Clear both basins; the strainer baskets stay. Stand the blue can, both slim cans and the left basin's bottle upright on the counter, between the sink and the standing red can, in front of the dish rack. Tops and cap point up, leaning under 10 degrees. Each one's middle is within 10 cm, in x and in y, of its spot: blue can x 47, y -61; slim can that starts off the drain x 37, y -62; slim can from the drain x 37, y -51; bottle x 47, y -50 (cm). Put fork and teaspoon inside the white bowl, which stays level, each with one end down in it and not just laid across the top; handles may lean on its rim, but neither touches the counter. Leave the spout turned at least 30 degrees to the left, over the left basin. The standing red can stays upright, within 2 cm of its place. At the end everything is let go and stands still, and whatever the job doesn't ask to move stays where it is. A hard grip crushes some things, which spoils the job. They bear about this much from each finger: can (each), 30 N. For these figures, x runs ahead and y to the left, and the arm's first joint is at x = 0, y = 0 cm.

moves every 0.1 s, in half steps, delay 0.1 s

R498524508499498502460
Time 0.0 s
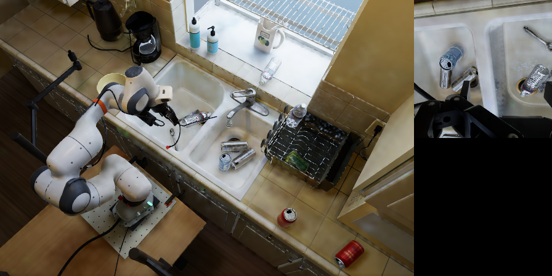C563 R455802429527596497429522567086e377740329

R498548516498496501460
R497580532492486508460
R496592543488480513460
R496608551484472518468
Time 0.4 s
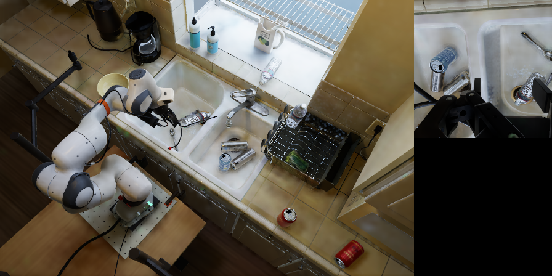C563 R454816434522597493422522559054e382735336

R497616555484466520478
R495620555484462520487
R495616553484462520500
R494616550486462521500
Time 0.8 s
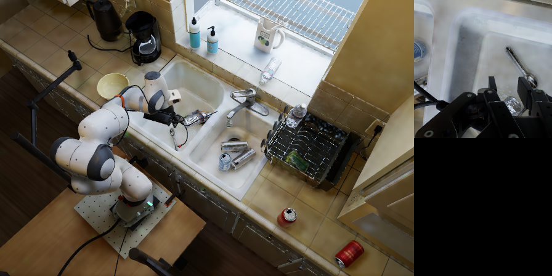C563 R452842445510598485407515532032e400727356

R496618551486460521500
R497620549488460520500
R495618548488462520500
R493620546491462518500
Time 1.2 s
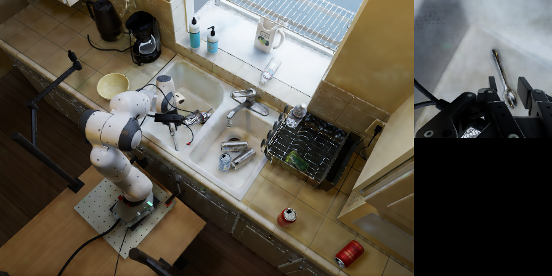C563 R450868454501597476400501502032e419729382

R494622544491462518500
R494616538494468515500
R495606534496472513500
R498582516498480508500
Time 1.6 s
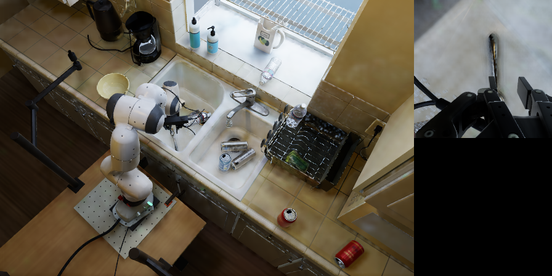C563 R448893461495596471403488477032e433739402

R499570502499490504500
R502550494
R500540494
R501518496
